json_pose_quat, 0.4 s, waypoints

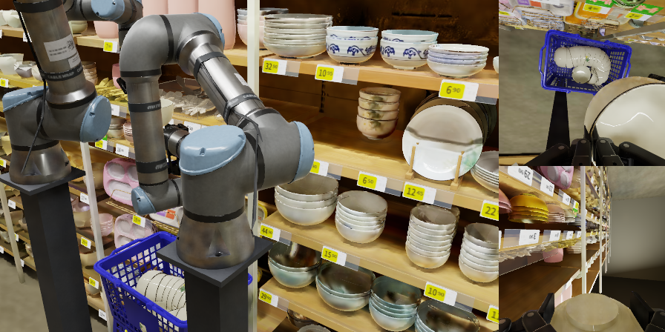R 325 224 69, 27 96 1, -96 27 1, 88. L 318 278 137, -17 -17 -97, 13 -98 14, 4. Camera -569 -807 485, 75 55 -38, 59 -80 0
{"right": {"position": [0.325, 0.224, 0.069], "rotation": [0.566, -0.423, 0.560, 0.433], "gripper": 0.088}, "left": {"position": [0.318, 0.278, 0.137], "rotation": [0.078, 0.991, 0.059, -0.091], "gripper": 0.004}}

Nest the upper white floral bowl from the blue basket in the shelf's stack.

{"right": {"position": [0.325, 0.224, 0.074], "rotation": [0.566, -0.424, 0.559, 0.432]}, "left": {"position": [0.318, 0.279, 0.137], "rotation": [0.084, 0.991, 0.057, -0.093], "gripper": 0.028}}
